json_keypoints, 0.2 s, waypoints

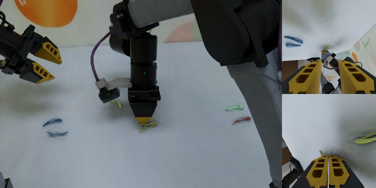R 258 4 12, -48 5 -88, 88 -3 -48, 0. L 352 202 97, -5 -73 -68, 92 -30 25, 35. Camera -113 36 530, 65 -5 -76, -7 -100 0
{"right": {"points": [315.2, -1.9, 117.7, 249.4, 4.6, 17.0, 267.0, 4.0, 7.5]}, "left": {"points": [358.4, 288.7, 178.9, 377.0, 193.3, 103.5, 326.7, 209.8, 90.0]}}

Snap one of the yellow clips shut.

{"right": {"points": [310.1, -6.4, 119.5, 228.1, 0.1, 30.2, 259.6, -2.6, 9.1]}, "left": {"points": [358.4, 288.6, 178.9, 377.4, 193.0, 103.6, 326.1, 209.9, 89.8]}}
